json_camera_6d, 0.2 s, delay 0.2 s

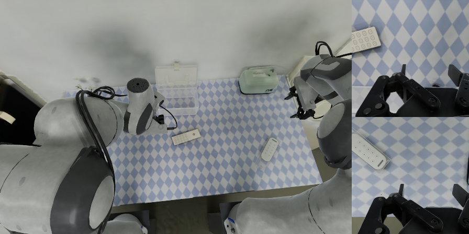R 517 -40 922, -24 38 89, -8 -92 38, 88. L -123 50 939, -1 44 90, -100 6 -4, 78. Camera 950, 0 -41 -91
{"right": {"position": [0.517, -0.040, 0.922], "rotation": [-0.966, -0.018, -0.258, -0.083, -0.923, 0.375], "gripper": 0.088}, "left": {"position": [-0.123, 0.050, 0.939], "rotation": [0.074, 0.894, -0.441, -0.997, 0.061, -0.044], "gripper": 0.078}}

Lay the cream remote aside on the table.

{"right": {"position": [0.529, -0.094, 0.950], "rotation": [-0.921, -0.312, -0.233, 0.208, -0.900, 0.383], "gripper": 0.088}, "left": {"position": [-0.075, 0.059, 0.934], "rotation": [-0.300, 0.867, -0.398, -0.954, -0.273, 0.125], "gripper": 0.078}}
